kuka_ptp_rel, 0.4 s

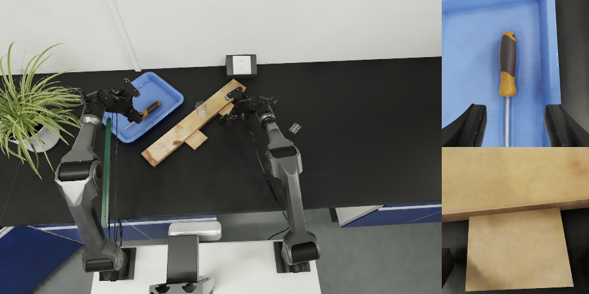R joints 8 153 -130 32 46 -50, 599 -127 14, 45 44 -77, 67 -74 -4, 96. L joints 2 126 -109 -19 52 60, 545 262 129, 48 -23 -85, -71 -67 -22, 46. Camera -83 -50 968, 47 -2 -88, -4 -100 0

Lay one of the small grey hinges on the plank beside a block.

R: PTP_REL {A1 -0.80, A2 -5.34, A3 2.07, A4 -4.33, A5 3.27, A6 6.80}
R: GRIP(97.0)
L: GRIP(46.3)
